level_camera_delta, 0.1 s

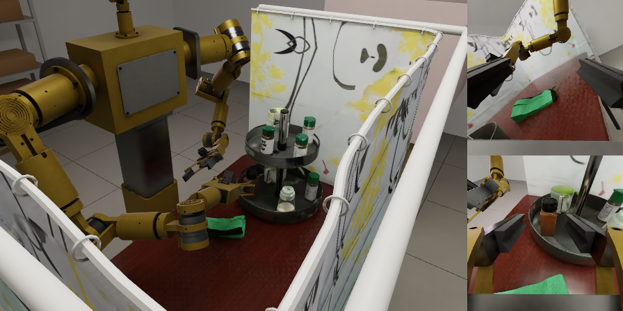R 21 678 957, 32 42 85, 94 0 -35, 61. L -130 691 1027, -24 -17 -95, -82 56 11, 90. Camera 803, 0 52 86, 100 0 0

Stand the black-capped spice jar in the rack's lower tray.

done
